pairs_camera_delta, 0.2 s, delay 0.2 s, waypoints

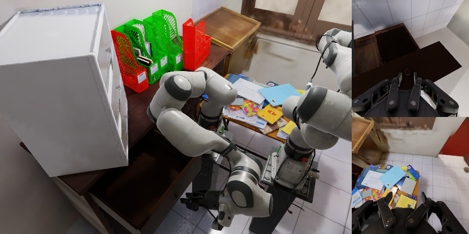R 775 -229 1127, 24 33 91, 88 33 -35, 89. L 41 344 997, -80 14 58, -55 22 -80, 43. Camera 1047, -4 -71 -70

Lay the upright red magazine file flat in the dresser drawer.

L: position x=+69 y=-99 z=-12 rotation rx=+1.7 ry=+19.2 rz=-13.1 grip=-1
